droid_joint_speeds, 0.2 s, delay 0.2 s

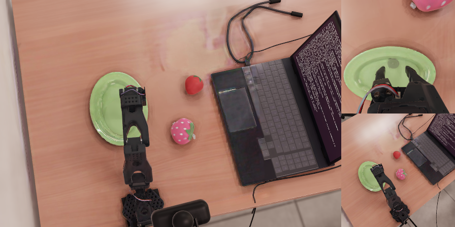R joints 10 18 -10 80 -1, 235 -41 51, 4 0 -100, -97 24 -4, 36. Camera -308 6 1423, 35 -10 -93, -27 -96 0

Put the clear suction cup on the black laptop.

[-0.06, 0.13, 0.06, -0.21, -0.09, 0.57]
